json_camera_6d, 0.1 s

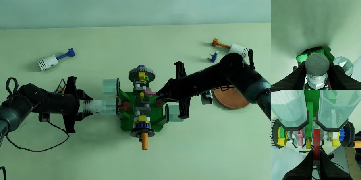R 77 19 733, -72 30 62, 0 90 -44, 10. L -150 52 792, 51 13 85, 0 -99 15, 40. Camera 855, -1 -44 -90
{"right": {"position": [0.077, 0.019, 0.733], "rotation": [0.693, 0.318, 0.647, -0.004, 0.899, -0.438], "gripper": 0.010}, "left": {"position": [-0.150, 0.052, 0.792], "rotation": [-0.860, 0.074, 0.505, 0.001, -0.989, 0.146], "gripper": 0.040}}

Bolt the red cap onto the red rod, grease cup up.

{"right": {"position": [0.077, 0.019, 0.733], "rotation": [0.693, 0.319, 0.646, -0.004, 0.898, -0.439], "gripper": 0.000}, "left": {"position": [-0.143, 0.052, 0.792], "rotation": [-0.861, 0.079, 0.503, -0.005, -0.989, 0.146], "gripper": 0.000}}
